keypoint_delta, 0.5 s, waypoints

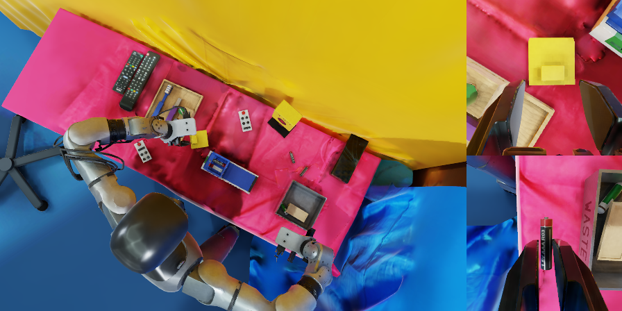R 174 1056 -112, -31 94 15, 46 1 89, 9. L -146 1065 211, 49 87 3, 11 -2 -99, 44. Camera 1131, 0 99 14, 100 0 0

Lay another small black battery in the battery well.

R377405626507502496499503479 L500500500500500496500500505
